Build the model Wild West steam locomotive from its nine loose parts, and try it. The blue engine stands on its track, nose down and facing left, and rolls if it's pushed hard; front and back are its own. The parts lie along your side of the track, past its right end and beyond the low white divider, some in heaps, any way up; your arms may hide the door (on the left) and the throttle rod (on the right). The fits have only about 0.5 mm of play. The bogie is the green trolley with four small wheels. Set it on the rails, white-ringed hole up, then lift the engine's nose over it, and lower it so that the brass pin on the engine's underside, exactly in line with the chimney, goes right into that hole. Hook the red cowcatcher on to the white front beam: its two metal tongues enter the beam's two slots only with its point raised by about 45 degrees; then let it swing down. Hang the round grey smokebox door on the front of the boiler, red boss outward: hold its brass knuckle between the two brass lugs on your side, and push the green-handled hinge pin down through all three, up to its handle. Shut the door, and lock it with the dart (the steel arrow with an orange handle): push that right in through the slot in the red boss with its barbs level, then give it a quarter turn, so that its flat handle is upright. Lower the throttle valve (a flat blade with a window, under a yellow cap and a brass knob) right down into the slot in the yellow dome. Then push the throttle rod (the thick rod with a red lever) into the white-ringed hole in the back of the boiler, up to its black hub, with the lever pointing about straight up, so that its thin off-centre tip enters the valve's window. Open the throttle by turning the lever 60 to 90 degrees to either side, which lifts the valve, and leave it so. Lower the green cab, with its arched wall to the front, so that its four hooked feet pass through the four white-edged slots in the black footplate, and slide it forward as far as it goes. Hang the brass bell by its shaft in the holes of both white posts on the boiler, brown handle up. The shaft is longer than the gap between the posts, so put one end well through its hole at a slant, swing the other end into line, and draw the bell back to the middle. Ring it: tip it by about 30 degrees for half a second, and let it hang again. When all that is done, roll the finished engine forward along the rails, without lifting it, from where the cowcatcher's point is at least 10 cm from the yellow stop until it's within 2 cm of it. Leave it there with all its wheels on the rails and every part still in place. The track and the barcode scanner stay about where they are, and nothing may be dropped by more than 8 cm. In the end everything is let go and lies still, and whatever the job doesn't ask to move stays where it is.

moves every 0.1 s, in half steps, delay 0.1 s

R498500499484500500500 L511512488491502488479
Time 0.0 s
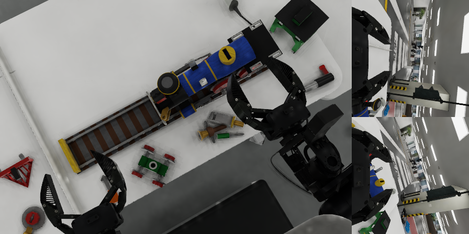C578 R532707325451509586585528545094e616671205 L446704278453504588588494547094e503675141

R497500501469502499500 L525522475479502475479
R497488501467502498500e553484533 L531520469477502471475e479472447
R496488500466502500500e556488548 L530518473480502471482e461478451
R488488498468498501500 L533524481479504472491
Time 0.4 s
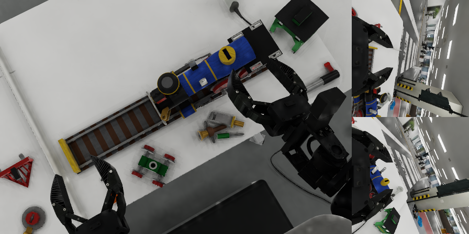C578 R533709325453533582586538534094e621670209 L451711272457528586586484548069e502672136

R490486501468500501500 L530528487477502471500
R490486506469502499500 L523536495476498473500e472510505
R486486508470502497500e498522563 L520538502478496474500e462522520
R479490509470504497500e488528573 L521542511477500476471
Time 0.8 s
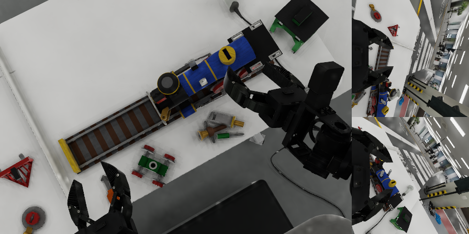C578 R530709323455554571587546521094e622673218 L458721270466553578581474553066e499673137

R474492511470504497500 L517546514477498476471
R466494509469506499500 L512544516477494476477
R464496512470508497500 L513546514477494476490e479536568
R454502509470508497486e442528585 L512542516477494476500e471536571
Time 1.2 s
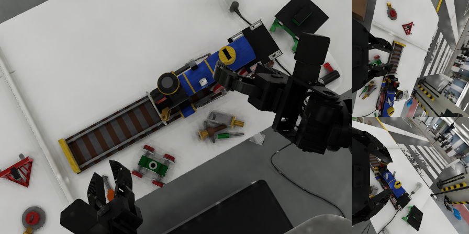C578 R525710323460572556589546504094e614679233 L464732272478572566573468560038e499680149

R445504509470508497486e444520590 L508544514473494478500
R444508506468508496460 L513536518474492477500
R442508507468508496460 L516532518474492477500e461522577
R443508505468510496460e442498587 L512530516472492480500e448518570
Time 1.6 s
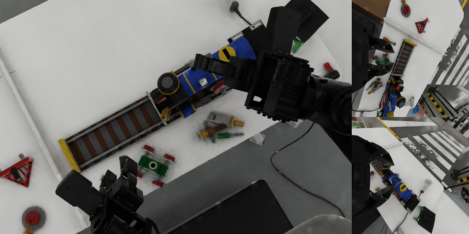C578 R515713323466586539590541487061e603681251 L468740273490587548565469570038e494685165

R445506504467510493473e512452650 L516528518471492482500
R455508503469508490485 L519524519472492480500
R467510507472508485493 L523522520470490479500e455502571
R468508505472510485500e478416629 L520522518469490481500e453498570
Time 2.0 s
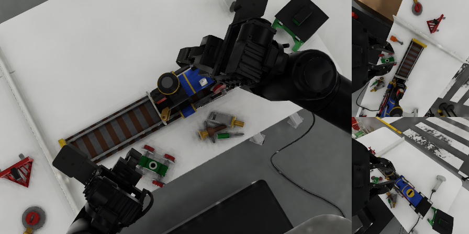C578 R505716322472595517590532469035e599672276 L473746276501596527555477580038e487687179

R472506510474510486500 L521522516469494481500
R474504511474510486500 L521520516469492481500
R477504508474512486500e450436566 L520518509465492481500e290446552
R487498511487508491500e468450546 L511504504468496487500e286444543
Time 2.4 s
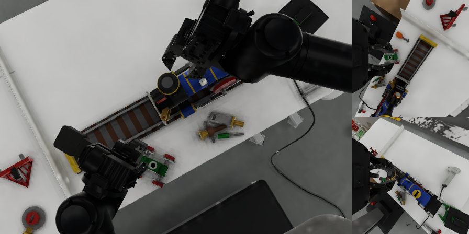C578 R500717321483598496589514457034e592660293 L480749282517597516546478586038e475684190

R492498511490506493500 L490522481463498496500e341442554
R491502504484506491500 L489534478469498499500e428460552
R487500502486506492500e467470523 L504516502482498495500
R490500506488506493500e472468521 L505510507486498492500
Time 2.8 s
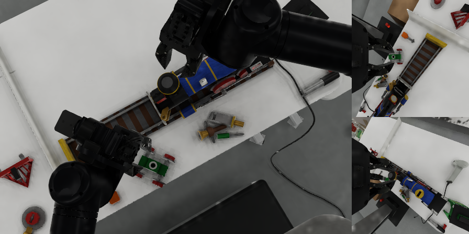C578 R498718322488598487588504452034e585653299 L480752280522598496544494590038e454677198

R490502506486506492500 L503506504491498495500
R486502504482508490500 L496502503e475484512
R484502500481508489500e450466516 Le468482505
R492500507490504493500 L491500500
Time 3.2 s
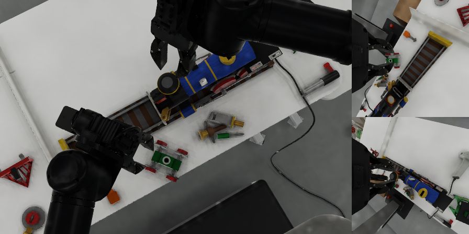C578 R496718321493596474585492447034e579649302 L481753280524597492542497591038e452675202

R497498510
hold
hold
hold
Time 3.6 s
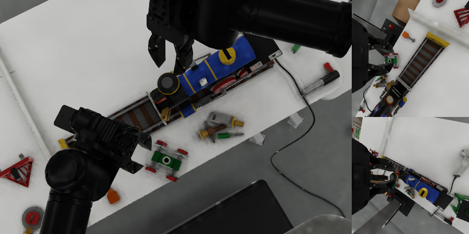C578 R495718323494596474584491447034e576646303 L481753280524597493543496590038e450674202

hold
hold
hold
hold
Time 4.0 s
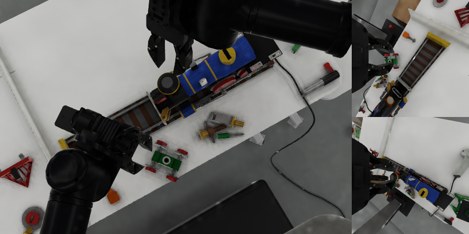C578 R495718323494596474584491447034e576646303 L481753280524597492543497590038e451675203

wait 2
L527516501497498501500
L548528499496496500500
L559530496496496500500
L538526493e501494514
L529524493496498498500e489488517
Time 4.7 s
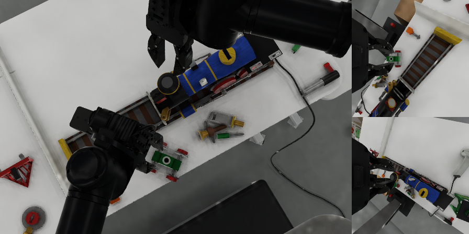C578 R495718323494596474584491447034e576646303 L491758280525596491539498592038e454675204

L510524494
L514522496
L515518497
L511512497e490488515
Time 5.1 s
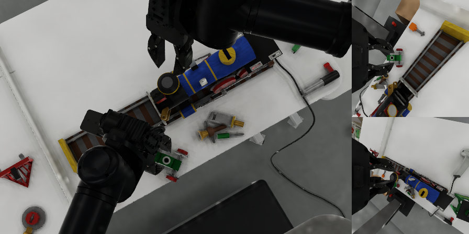C578 R495718323494596474584491447034e576646303 L493762280524597491540499592038e454674207

L506512497e484484516
L495514497
L499516497
L502516496
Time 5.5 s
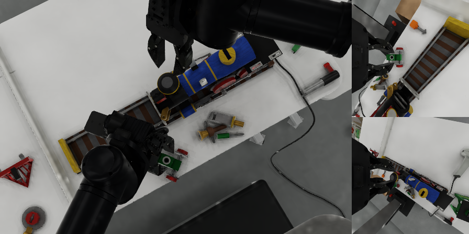C578 R495718323494596474584491447034e576646303 L493765279524597490539499592038e452673208

L505512498e495490513
L504506497497500501463e493490512
L494504499498500504463
L496502498499500502472
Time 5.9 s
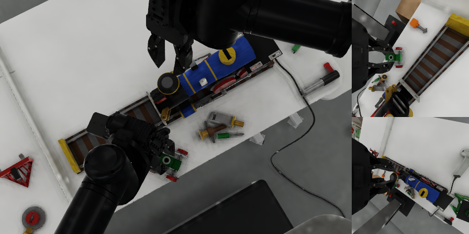C578 R495718323494596474584491447034e576646303 L494766279524597490539500592026e452672210

L501502498500500500475
L501502498500500500475
L501502498500500500475
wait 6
R499504493509508496515 L493476501500494500490
R500506484516518491515 L485450499500490500490
